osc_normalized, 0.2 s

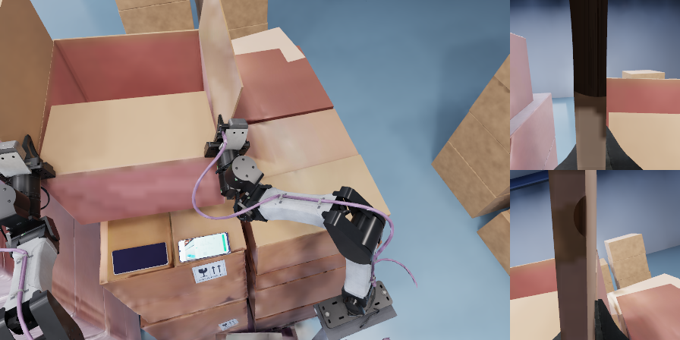R 453 -82 403, 95 -15 27, -8 -96 -26, 4. L 512 368 426, 96 -11 26, -11 -99 -2, 4. Camera -132 30 1024, 54 -19 -82, -32 -95 0

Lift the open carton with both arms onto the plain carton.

[-0.017, -0.009, 0.041, 0.021, -0.030, 0.007, 1.00, -0.039, -0.006, 0.077, 0.014, -0.052, 0.000, 1.00]
